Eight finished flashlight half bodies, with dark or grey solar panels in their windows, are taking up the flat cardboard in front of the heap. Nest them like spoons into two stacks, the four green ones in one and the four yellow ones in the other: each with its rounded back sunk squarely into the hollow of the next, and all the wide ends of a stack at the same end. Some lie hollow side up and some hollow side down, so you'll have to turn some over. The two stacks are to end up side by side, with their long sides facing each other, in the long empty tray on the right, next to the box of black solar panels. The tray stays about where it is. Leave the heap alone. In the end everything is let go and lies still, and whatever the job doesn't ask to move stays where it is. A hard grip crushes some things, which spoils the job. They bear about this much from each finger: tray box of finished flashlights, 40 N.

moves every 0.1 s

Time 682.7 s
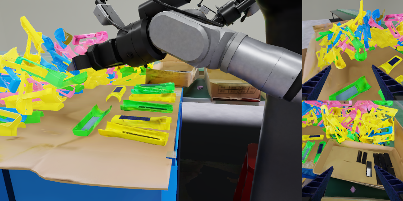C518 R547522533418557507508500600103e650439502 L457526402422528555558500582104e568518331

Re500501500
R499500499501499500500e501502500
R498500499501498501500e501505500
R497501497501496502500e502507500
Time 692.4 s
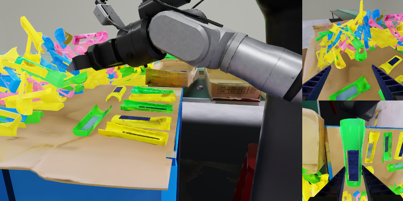C518 R504531470507597475487476404041e562437503 L457526402422528555558500582104e568518331

R507499469479512501490e518509516
R506495470478514501490e520510516
R502490471477516501490e522510516
R499486475477519501490e525509516
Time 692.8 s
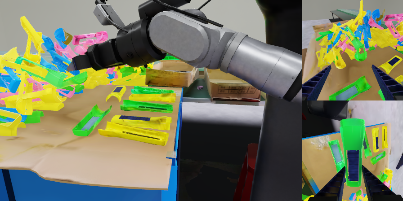C518 R506528458497583445467447422041e571441510 L457526402422528555558500582104e568518331

R495482481477521501490e527509516
R493479489477523501490e530508515
R490478497478526500490e532507514
R488479507479528499490e533505512
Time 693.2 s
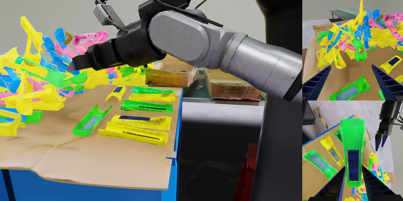C518 R502519455472561426446426460041e583444516 L457526402422528555558500582104e568518331

R487480517480530498490e534504510
R489484528482531496490e535502508
R492489536484532495490e535500506
R496495544485533493490e536498504
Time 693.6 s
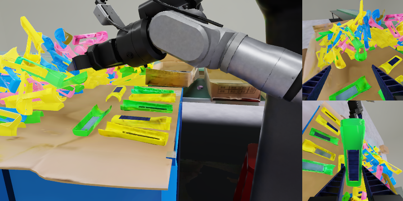C518 R497513468441545433434426509041e598444519 L457526402422528555558500582104e568518331

R503501550486533491490e535496502
R510508554488533489490e534493500
R518514555489533487490e533491498
R528520554490532486490e532489496
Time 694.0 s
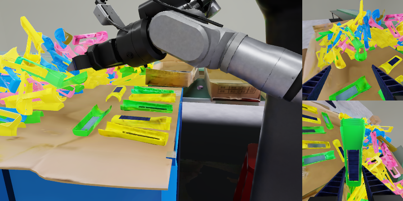C518 R502516491421547460438443554041e612441519 L457526402422528555558500582104e568518331

R537524551491531484490e530486494
R546528547491530482490e527484492
R553529540491528481490e525483491
R560530533492527480490e522482490
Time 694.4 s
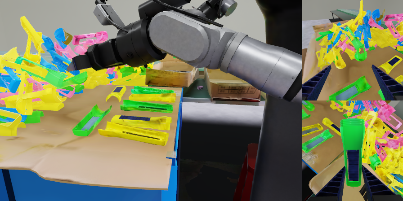C518 R522528510424564487457466584041e623434515 L457526402422528555558500582104e568518331

R565529524492525479490e520482489
R568525515492522479490e517481488
R569522508493521479490e514480488
R569518502493519480490e511480488
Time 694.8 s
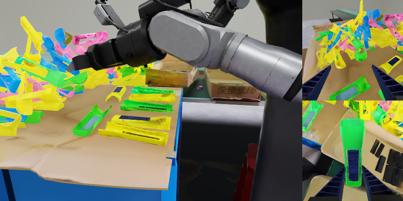C518 R550538516445584501480486597041e630427510 L457526402422528555558500582104e568518331

R567514494493517481490e509481488
R564510491493516481490e507482488
R559506486493514483490e505483489
R553503484494512484490e503484490
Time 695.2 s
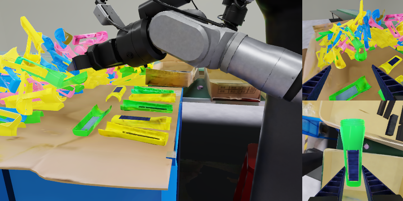C518 R576542512470595502501498600041e632419506 L457526402422528555558500582104e568518331

R548501482494511485490e502487491
R540499483494509488490e501488492
R533497485495507490490e500489493
R526497488497506492490e500492494
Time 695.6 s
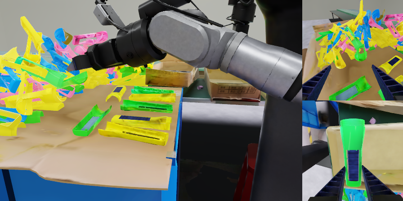C518 R592542505486599497514505599041e633415503 L457526402422528555558500582104e568518331

R518498491498504494490e500495496
R511499494498502496490e500497498
R505499497e500498499
hold
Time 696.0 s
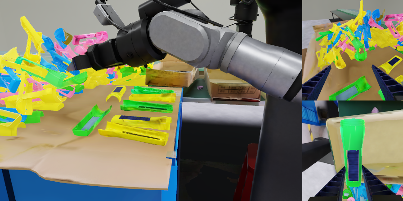C518 R596541503490599496518506598041e633414502 L457526402422528555558500582104e568518331

hold
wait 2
R499506505e499505504
R497524516500501502490e496521516
R498547526e492540527
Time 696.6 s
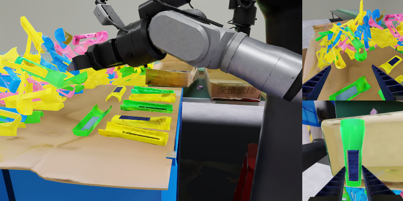C518 R595548507489599495517507598041e631420506 L457526402422528555558500582104e568518331

R504564528500499500490e487554531
R508570524500497499490e483558527
R511562517500496498490e483551519
R510541510500497498490e488534510
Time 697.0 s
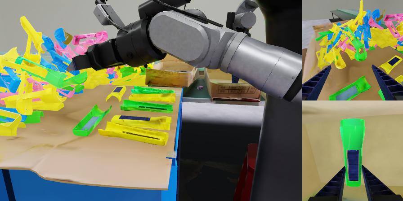C518 R597573515490599494513507599041e626440516 L457526402422528555558500582104e568518331

R506517505e495514504
R502504503
hold
hold
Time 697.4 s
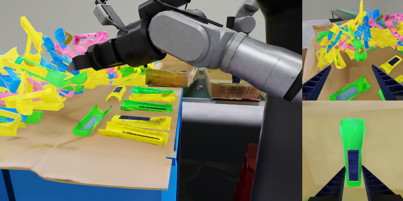C518 R598576516491599494512507599041e625443516 L457526402422528555558500582104e568518331

hold
hold
R500500500500500500516
R500500500500500500516
R500500500500500500512
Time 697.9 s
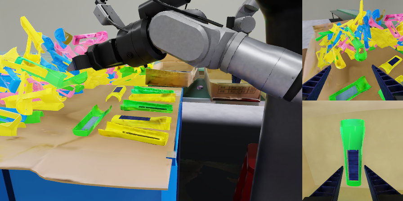C518 R598576516491599494512507599054e625443516 L457526402422528555558500582104e568518331

hold
hold
hold
R500494502e502495499
R498478506502500499500e505482495
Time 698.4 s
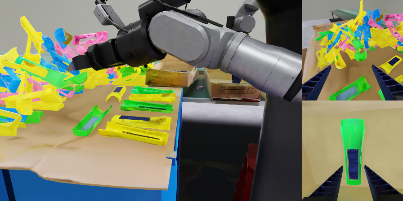C518 R598574517491599495513506599055e626440515 L457526402422528555558500582104e568518331

R495458509503500499500e511467490
R493443504e517457482
R495437497501500500500e523455475
R496438487e527460470
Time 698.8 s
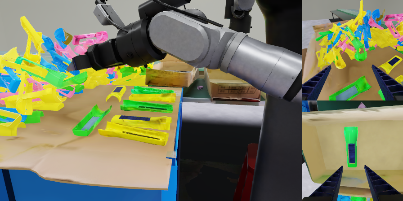C518 R597551517492600497513504599055e633425508 L457526402422528555558500582104e568518331

R498446478499499502500e528468468
R500459477497499502500e524477471
R501476484e515488482
R499490493e506496492
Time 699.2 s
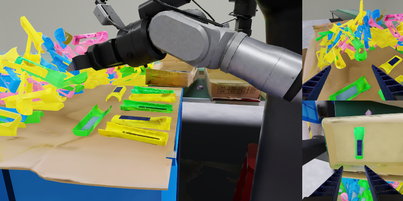C518 R597537510491599495513506599055e641416499 L457526402422528555558500582104e568518331

R499498498
hold
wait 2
R498500500e500501501
R492502500499500501500e497505505
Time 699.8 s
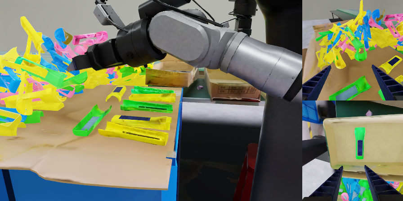C518 R596536510491599494513507599055e641417499 L457526402422528555558500582104e568518331

R484505499498501501500e493510511
R476508498497502501500e489515518
R466509497496501501500e483520522
R458509496496501501500e477524525
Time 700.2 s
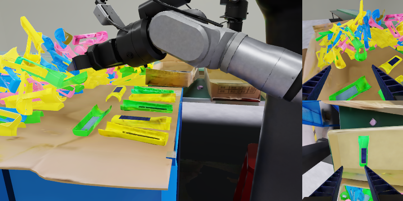C518 R585540508489599489515512598055e635424506 L457526402422528555558500582104e568518331

R451508493496502501500e470525526
R445507489496502500500e463526525
R439505485496501500500e455527523
R435502480497500500500e449525519
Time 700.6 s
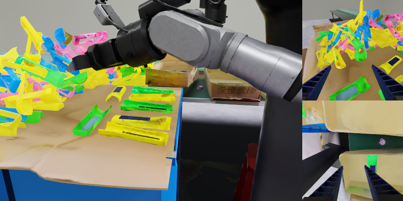C518 R562543502489598484518518597055e618434516 L457526402422528555558500582104e568518331

R434498476498501499500e442521513
R433494470499500498500e437517507
R434490464500500498500e434514499
R437487459501500498500e433509491
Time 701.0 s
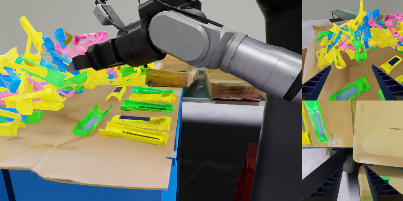C518 R536540488493598482520519596055e593441517 L457526402422528555558500582104e568518331

R441484455502500498500e434504484
R447482453504500498500e436500476
R454480451505499498500e441497471
R461480450505499498500e447495466
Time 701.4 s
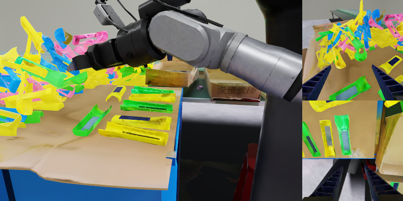C518 R516533468497599488520513597055e567442508 L457526402422528555558500582104e568518331

R468481452505500499500e454493464
R475483456506500500500e461492464
R481485460506500500500e468492464
R486487465506500499500e474493467
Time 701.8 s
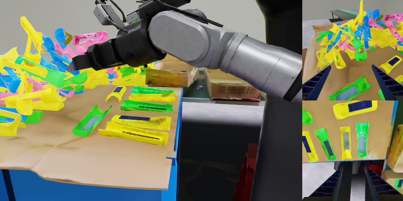C518 R507527450498600496521504598055e552439494 L457526402422528555558500582104e568518331

R491489472505501499500e481494472
R494492480503501500500e488496481
R497496489e494497490
R499499495e498499496
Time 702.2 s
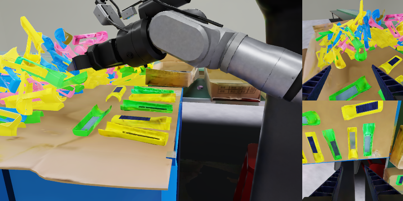C518 R505524443499600500522500598055e547437486 L457526402422528555558500582104e568518331

R499500499
hold
hold
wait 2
R497524501e496513498
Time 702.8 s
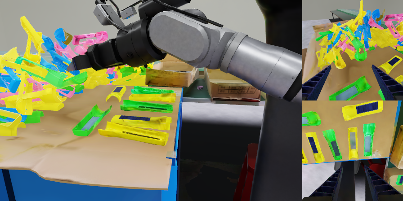C518 R504526443498600500522501598055e546440485 L457526402422528555558500582104e568518331

R494576502500501500500e489544492
R503616502e489569487
R513600500501499498500e495560488
R510546499e499528493
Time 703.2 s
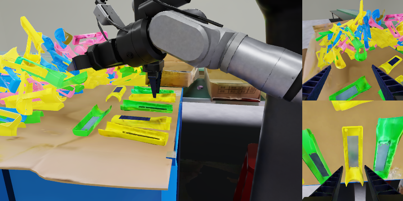C518 R505561443498600501521500598055e543458482 L457526402422528555558500582104e568518331

R501509500
hold
hold
hold
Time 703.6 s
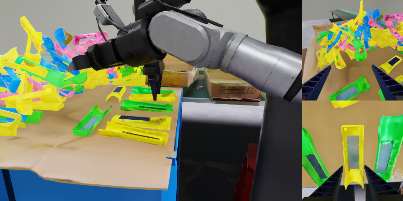C518 R505562443498600501521500598055e543460481 L457526402422528555558500582104e568518331

R499499500500501500469
R499499500500501500469
R500500500500500500481
R500500500499500500484
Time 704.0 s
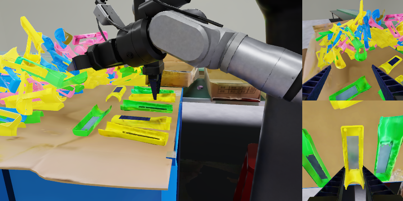C518 R504562443498600501521500598042e543459481 L457526402422528555558500582104e568518331

R500500500500500500484
R500500499500500500484
R498473500e501484505
R498422501e505453513
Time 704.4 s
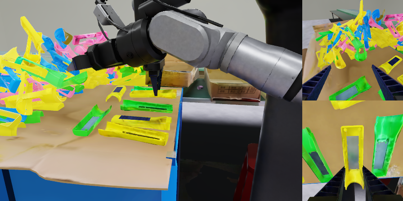C518 R505554443500600501522499598042e544456482 L457526402422528555558500582104e568518331

R497408499e508445513
R498449497e505470506
R502490499
hold
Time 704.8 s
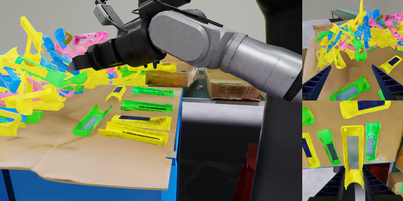C518 R504536443498600500521500598042e545444486 L457526402422528555558500582104e568518331

hold
hold
R500501503e501500502
R501501510e504500507
R503501521499500500490e510500515
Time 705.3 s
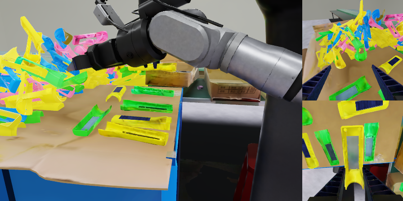C518 R505536445498600500521500598042e547444488 L457526402422528555558500582104e568518331

R505502531e515500523
R508504540498499500490e521500527
R513505547e527499532
R519506554498500500490e534498534
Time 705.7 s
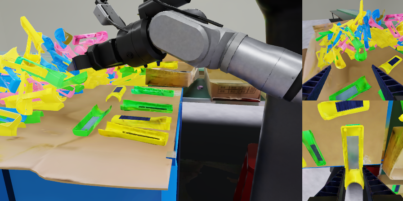C518 R508537463497600498520503598042e557443499 L457526402422528555558500582104e568518331

R525506557497499500490e540498535
R533507561e546497534
R541507561498500500490e551496531
R548506560e557495527
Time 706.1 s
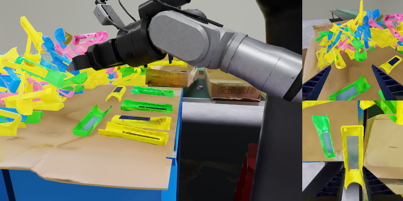C518 R522539489497600495519506598041e576442512 L457526402422528555558500582104e568518331

R554505558e560493522
R559504553500499500490e562491515
R564503549e563489509
R567501543e562487502
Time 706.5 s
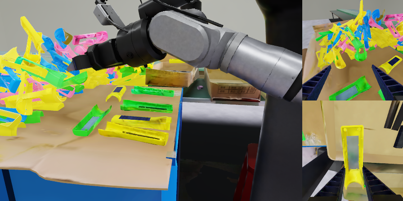C518 R547540511497600495517506598041e602437518 L457526402422528555558500582104e568518331

R568499536501499499490e560486496
R567496529e556484490
R563494523501499500490e552483485
R560493518502500500490e547483482
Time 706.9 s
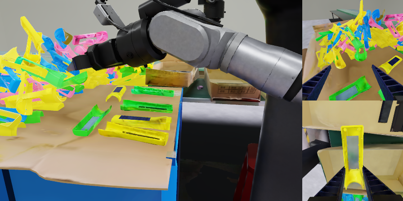C518 R574538523497600497515504599041e624431514 L457526402422528555558500582104e568518331

R555492512502500499490e540484480
R548493508502499499490e533486480
R540493505e527487481
R532494503501499499490e521489483
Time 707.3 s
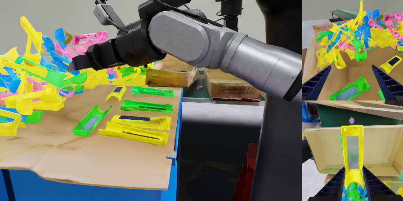C518 R593535527498600500514501599041e637425506 L457526402422528555558500582104e568518331

R523495501e514492487
R513497500e509495492
R505499500e504498496
hold
